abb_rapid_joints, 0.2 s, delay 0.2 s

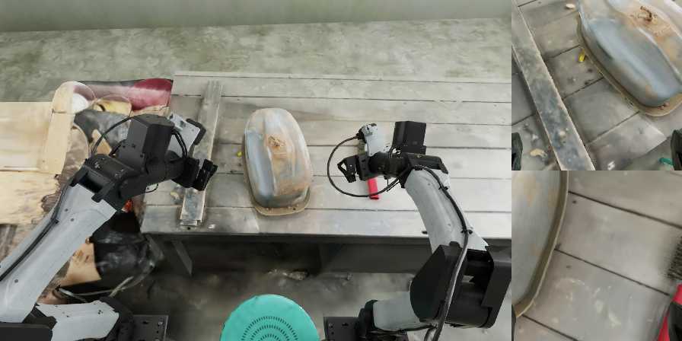R joints -7 87 72 -36 -21 -22, 408 -301 192, 62 29 -73, 39 -92 -3, 97. L joints -30 76 82 -47 0 0, 327 124 296, 66 -37 -66, -49 -87 0, 98. Camera -83 -7 846, 57 -2 -82, 0 -100 2
T_ROB_R: MoveAbsJ [-7.2,87.4,72.5,-36.5,-21.5,-22.4], vmax, fine, tool0;
T_ROB_R: g_MoveTo 96.8;
T_ROB_L: MoveAbsJ [-29.8,76.2,82.3,-47.4,-0.5,-0.1], vmax, fine, tool0;
T_ROB_L: g_MoveTo 97.8;

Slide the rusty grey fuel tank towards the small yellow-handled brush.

T_ROB_R: MoveAbsJ [-7.3,85.2,74.4,-37.4,-23.6,-23.1], vmax, fine, tool0;
T_ROB_R: g_MoveTo 98.1;
T_ROB_L: g_MoveTo 98.2;
